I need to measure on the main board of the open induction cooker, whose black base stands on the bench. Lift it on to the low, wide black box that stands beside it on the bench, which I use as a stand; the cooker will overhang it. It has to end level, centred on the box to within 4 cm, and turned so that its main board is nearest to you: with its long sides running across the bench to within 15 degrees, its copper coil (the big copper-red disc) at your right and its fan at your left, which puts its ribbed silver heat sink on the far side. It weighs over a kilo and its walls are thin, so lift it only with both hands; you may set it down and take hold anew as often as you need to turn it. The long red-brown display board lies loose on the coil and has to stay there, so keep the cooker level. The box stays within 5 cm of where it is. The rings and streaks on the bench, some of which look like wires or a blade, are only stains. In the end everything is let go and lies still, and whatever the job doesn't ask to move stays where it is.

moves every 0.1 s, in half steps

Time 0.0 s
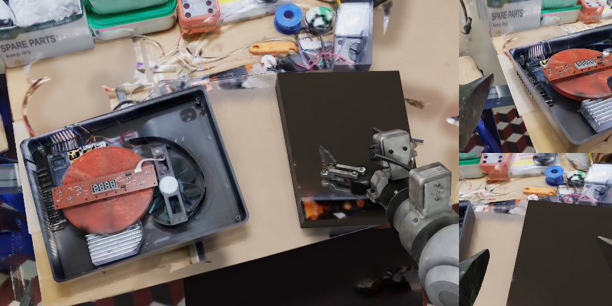C569 R546708338473559576594501533089e639669223 L422712287510528596599500490088e454662139

R494500498498498496500 L499500510494502504500
R490500497496494492500 L501502518490504505500
R474498497495488486500e512488567 L502494540483508513500
R468498496493482478500e509490591 L501498552473510516500e406508527
R464496496493478474494 L504490562473514518494e385512544
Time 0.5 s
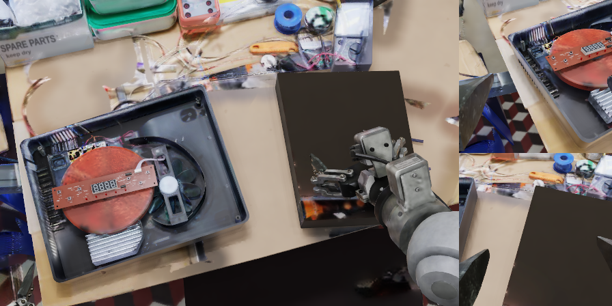C569 R542710336475567570590491542088e640667237 L421715295511545588599506484088e439664144

R462494498493478476494 L507492560473516518494
R464496498495476476492e516416649 L507496560473516518492
R468498502495476474495 L506498562473516518495
R470500500493476476493 L505500560475518517493
R468500500495476476494 L505502558475518515495e345434615
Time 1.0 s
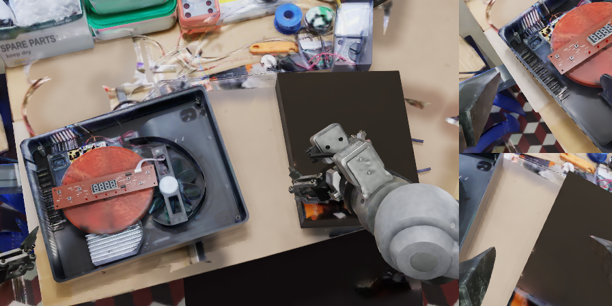C569 R532712333476578558577479560078e640650270 L422715309514568572594515468078e407664165

R474502501495476476491 L501508556475518515492e324360634
R468502498493474478494e458396610 L497514552473520518494
R468502500493474478492 L493518546473518516491
R468504498495474480494 L489516547475518517493
R468508494493472480491 L485514549481520513491
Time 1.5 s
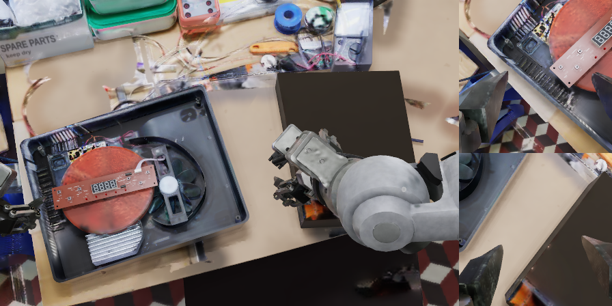C569 R525715330479586547559472576068e631629293 L424718320516581556586516452067e379637196

R484504499497484488493e453418549 L484510535481514513494e474430599
R486502503499484488500 L475508547477516517500e479406627
R477512489491478485494 L471512552473520520494e485380657
R469514486489472483495e417406551 L462516564469526524495e494374678
R472514490491472483492e409402545 L450516571466530530492e505370691
